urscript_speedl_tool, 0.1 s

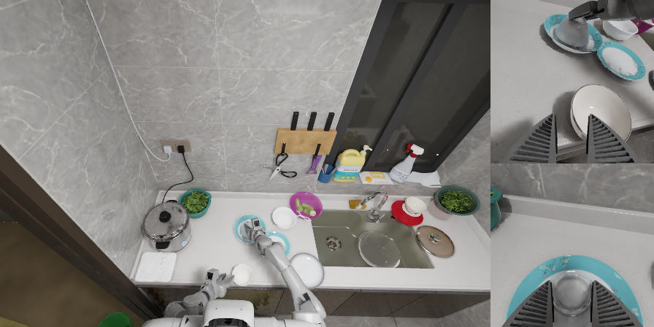R 52 1334 766, -20 65 73, 97 1 26, 52. L -67 1328 453, 40 69 60, 92 -29 -28, 42. Camera 1420, 1 71 70, 100 -2 0

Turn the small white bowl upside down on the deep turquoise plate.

speedl(in_tool([-0.027, 0.000, 0.018, 0.00, 0.00, 0.00]), a=5) # right
rq_move(230) # right
speedl(in_tool([0.000, 0.000, 0.000, 0.00, 0.00, 0.00]), a=5) # left
rq_move(164) # left
